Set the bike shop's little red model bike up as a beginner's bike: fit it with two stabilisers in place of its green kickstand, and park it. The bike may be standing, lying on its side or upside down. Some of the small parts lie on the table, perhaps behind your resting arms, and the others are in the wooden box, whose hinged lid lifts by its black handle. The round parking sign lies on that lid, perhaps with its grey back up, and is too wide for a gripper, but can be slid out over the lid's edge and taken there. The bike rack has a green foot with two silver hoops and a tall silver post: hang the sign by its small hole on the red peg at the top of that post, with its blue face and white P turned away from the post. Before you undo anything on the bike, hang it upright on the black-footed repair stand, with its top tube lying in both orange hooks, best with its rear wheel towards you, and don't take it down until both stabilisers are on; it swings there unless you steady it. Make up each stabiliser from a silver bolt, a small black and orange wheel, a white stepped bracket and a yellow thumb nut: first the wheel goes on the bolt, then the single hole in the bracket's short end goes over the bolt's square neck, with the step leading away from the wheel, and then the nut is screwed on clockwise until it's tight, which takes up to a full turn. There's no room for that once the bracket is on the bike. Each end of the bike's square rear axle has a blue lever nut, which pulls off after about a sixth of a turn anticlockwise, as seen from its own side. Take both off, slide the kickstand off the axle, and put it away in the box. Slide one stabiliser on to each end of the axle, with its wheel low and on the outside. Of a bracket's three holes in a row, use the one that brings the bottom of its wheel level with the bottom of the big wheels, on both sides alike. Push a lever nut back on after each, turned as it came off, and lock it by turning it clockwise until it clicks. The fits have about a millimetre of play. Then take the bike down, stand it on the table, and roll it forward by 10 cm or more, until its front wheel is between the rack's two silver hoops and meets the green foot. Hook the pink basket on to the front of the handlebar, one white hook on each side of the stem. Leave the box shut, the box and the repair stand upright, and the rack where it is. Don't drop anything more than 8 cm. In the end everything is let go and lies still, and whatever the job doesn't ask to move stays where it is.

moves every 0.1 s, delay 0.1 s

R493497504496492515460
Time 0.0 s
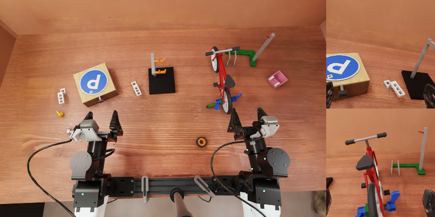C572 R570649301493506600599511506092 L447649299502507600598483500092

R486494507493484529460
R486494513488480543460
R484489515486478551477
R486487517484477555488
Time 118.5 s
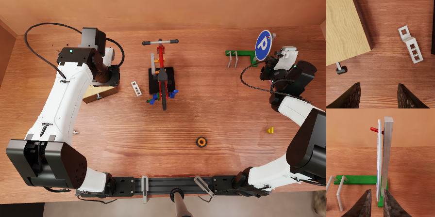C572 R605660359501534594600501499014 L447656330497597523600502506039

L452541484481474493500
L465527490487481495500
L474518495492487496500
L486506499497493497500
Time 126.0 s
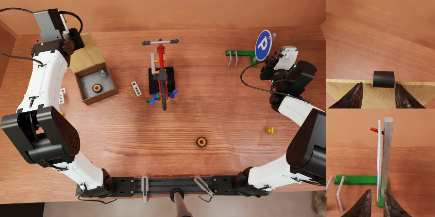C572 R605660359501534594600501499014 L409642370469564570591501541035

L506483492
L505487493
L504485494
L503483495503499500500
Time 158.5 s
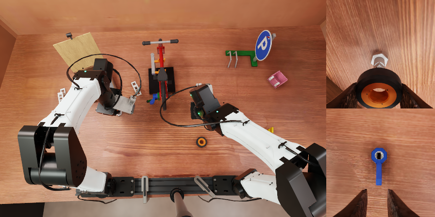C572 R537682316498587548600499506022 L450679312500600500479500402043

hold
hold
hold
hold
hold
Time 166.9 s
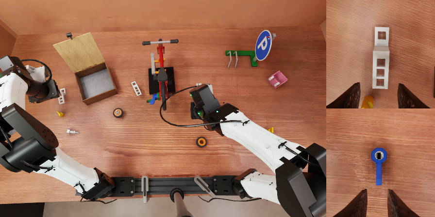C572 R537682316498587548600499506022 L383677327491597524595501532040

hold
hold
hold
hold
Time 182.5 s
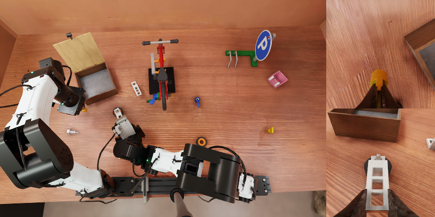C572 R457682299451541577584499554022 L421674310500600500514500599006

R502499498 L575485498501453498500
R502500498 L567488497501459498500
R502500498 L544502498500470498500
R502500498 L526515500499479499500
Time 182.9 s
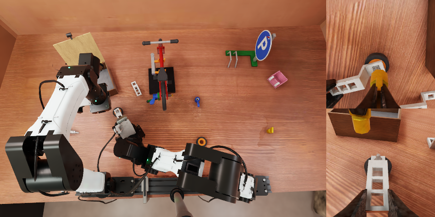C572 R457682299451542576584500554022 L447671311501600500471500596006

R502500498 L512514499499488499500
L507509499499493500500
L506504498
L506502500
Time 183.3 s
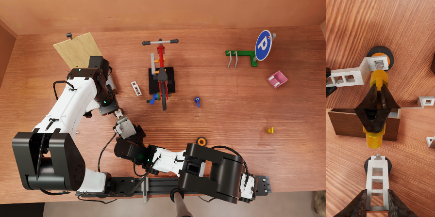C572 R458682298451542576584500554022 L449674311501600500460500592006

L505501500
L505501499
L503501500
hold
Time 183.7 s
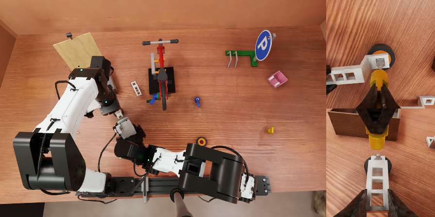C572 R458682298451542576584500554022 L450674311501600500460500591006

hold
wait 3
L499503500
L497507501
L497510501
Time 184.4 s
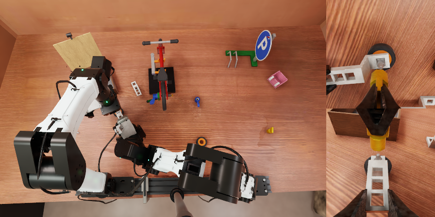C572 R458682298451542576584500554022 L450675311501600501460500592006

L497512499
L497508498
L498504498
L498502499
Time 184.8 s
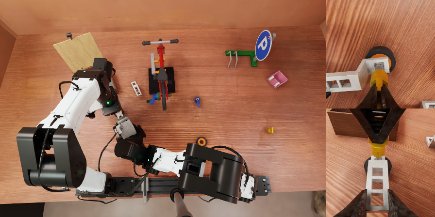C572 R458682298451542577584500554022 L450678311501600500460501592006

L497501499
L497501499
L498501499
L498501500
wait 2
L501503500
L503504501500501500500
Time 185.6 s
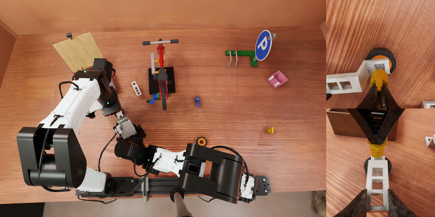C572 R458682298451542577584500553022 L450678311501600500460500592006

L502504501
L501502501
hold
hold
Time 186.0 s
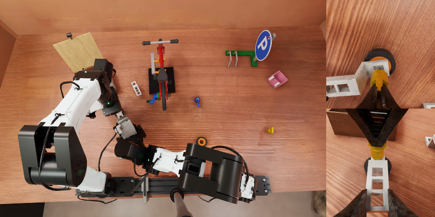C572 R458682298451542577584500553022 L450679311501600500461501592006

L501502500
L501504500
L501504500
L501502499
hold
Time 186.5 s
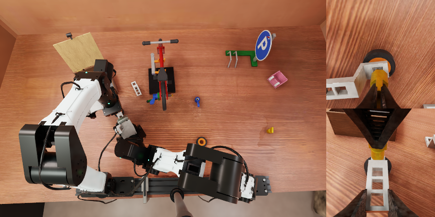C572 R458682298451542577584500553022 L450680311501600500461500592006

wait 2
L501503500
L501505500
L501505499
L501504499
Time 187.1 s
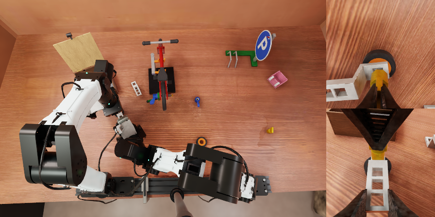C572 R458682298451542577584500553022 L450681311501600500461500592006

hold
hold
hold
L500501500500520501500
L500501500500540501500
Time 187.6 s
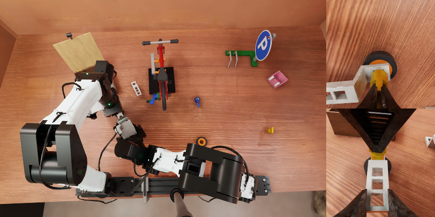C572 R458682298451542577584500553022 L450682311501600500462501593006

L501501500500557502500
L501501499500566502500
L500501499500570502500
L500501499500572502500
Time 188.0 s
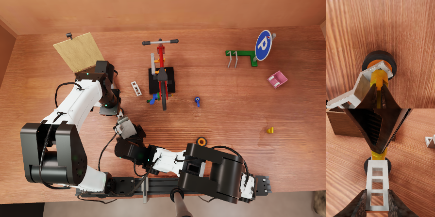C572 R458682298451542577584500553022 L450682311501600500520500598006

L500501499500573502500
L500501500500573502500
L500501500500573502500
L500501500500573502500
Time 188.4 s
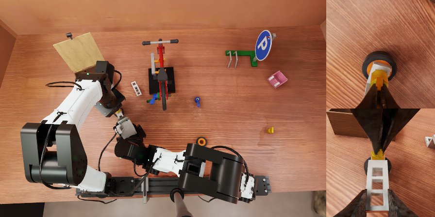C572 R458682298451542577584500553022 L449682311501600500578499562006

L500501500500573502500
L500501500500573502500
L500501500500573502500
L500501500500573502500
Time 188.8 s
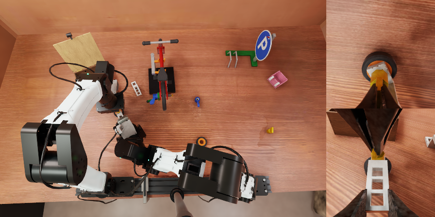C572 R458682298451542577584500553022 L449682312500600500600500497006

L500501500500573502500
L500501500500573502500
L500501499500573502500
L500501500500574502500
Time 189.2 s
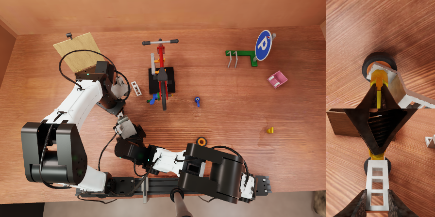C572 R458682298451542577584500553022 L449682312500600500580500440006

L500501500500572502500
L500501500500571501500
L500501500500563501500
L500501500500556501500
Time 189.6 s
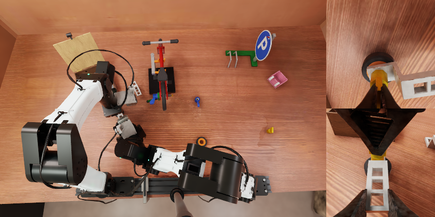C572 R458682299451542577585500553022 L450683312500600501526501403006

L500501500500542501500
L499501499500532501500
L499501499500524501500
L499501499500519501500
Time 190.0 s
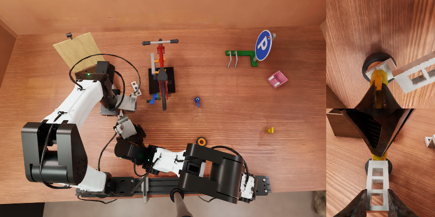C572 R458681299451541577585501553022 L450683312501600501494501400007

L498501499500516501500
L498501499499514501500
L498501499499513501500
L498501499500513501500
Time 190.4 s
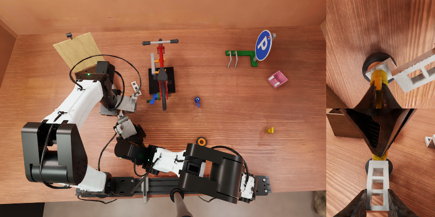C572 R458681299451541577585501553022 L450683312501600501491501400007

L498501499500512501500
L498501499499511501500
L498501499499509501500
L498501499500507501490
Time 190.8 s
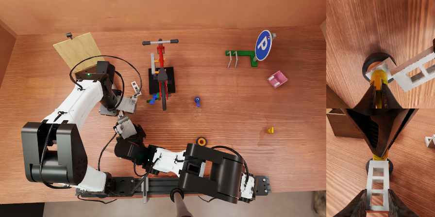C572 R458681299451541577585501553022 L450683313501600501485501401008

L498501499500505501492
L498501499500504501492
L498501499
L498501499
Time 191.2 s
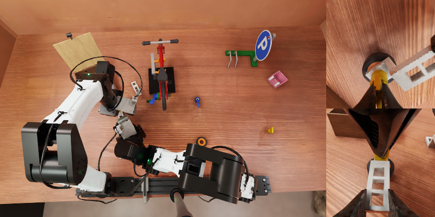C572 R458681298451541577585501553023 L451683312502600501480502402008

L498501499
L498501499
L499500500500491501492
L499500500500482500492
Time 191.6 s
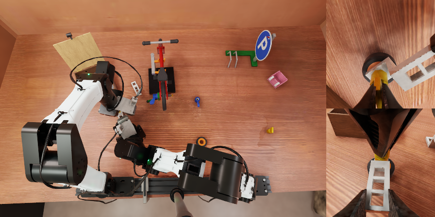C572 R458681298451541577585501553023 L451683312502600501480502402008

R500501501501500500518 L499500501500482500492
R500501501501500500518 L499500501500483500492
R503502502500502500511 L499500501500485500495
R503502501499503502500 L499500501500485499495
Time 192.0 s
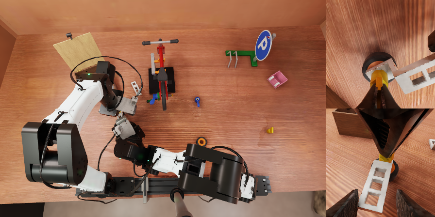C572 R457681298450542576583499556039 L451683312501600501481501402005

R511501488499503501500 L500500501500485499495
R520500475499504500500 L500500501500485499495
R521491472498503502500 L500500501500486499495
R515474477499503506500 L500500501500487499495
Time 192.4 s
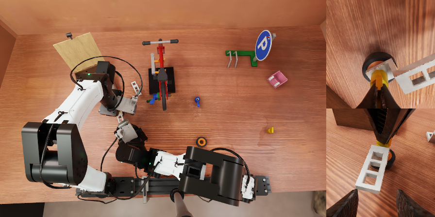C572 R461684294452545576583495556040 L450683312501600501484501401005

R505468490499503510500 L500500501500489499495
R502475496499503509500 L500500501500491499495
R503489498499502506500 L500500501500492499495
R503494497499502504500 L500500501500492499495
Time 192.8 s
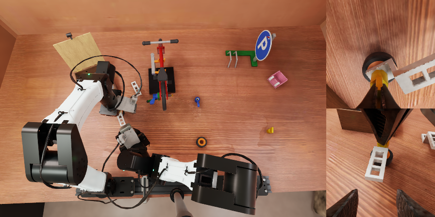C572 R462679290451543576584497555040 L450683312501600501488501401005

R503494497499502504500 L501500501500494499495
R502492498499502504500 L501500501500495499495
R501493498499501504500
R501493499500501503500
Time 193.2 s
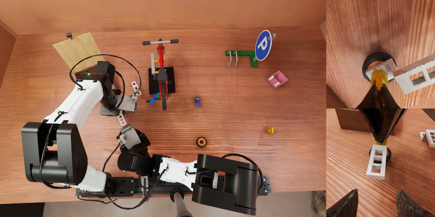C572 R463678290452542577584499554040 L450683312501600501494501400005

R500497499
hold
hold
hold
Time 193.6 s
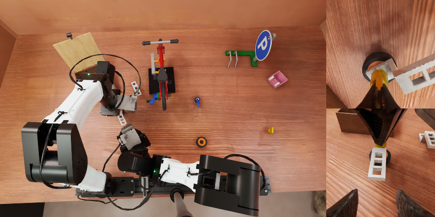C572 R463677289452542577585500553040 L450683312501600501495501400005

hold
R512488506504494497500 L499483504503500498495
R524476511508489495500 L498467508505499497495
R538461514512484493500 L509446510506492490495
R546452517515482491500 L523429514509485482495
R549453513516479489500 L541415512511476470495
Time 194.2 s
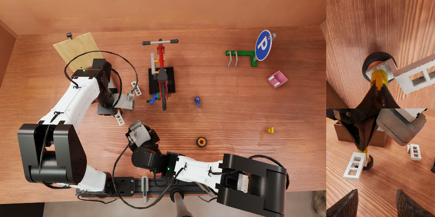C572 R476665294446535576580495559040 L450675312505600497503497400005

R548454510516477489500 L552407509511469461495
R546456507516475489500 L557402503506467456495
R544457504517474490500 L560399499502467452495
R539446502520471492500 L565401500498470450495
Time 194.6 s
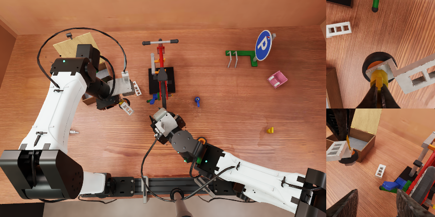C572 R497647300438526574571481567040 L462652312537593507534494406005

R536436500523469493500 L570403501496472448495
R534435501530466493500 L572406503492477446495
R532430504537463493500 L572408502489482446495
R518444507540461492500 L565417500487491451495
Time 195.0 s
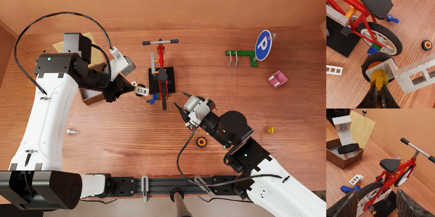C572 R517629308427513567559461571040 L479632318570568520553469421005

R505459507542459491500 L556427493484498456495
R493479505536462490500 L542439489489502467495
R492491505530467490500 L532450488494505475495
R491493499522475493500 L522462486497506484495
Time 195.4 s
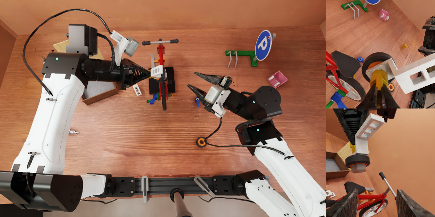C572 R520618315411495544535431563040 L491620320587545518543444430005

R492496498515482495500 L515469486500506489495
R494498497509488497500 L512473487503505492495
R498497500506493498500 L511475488504505493495
R499496502504495498500 L510475489505505494495
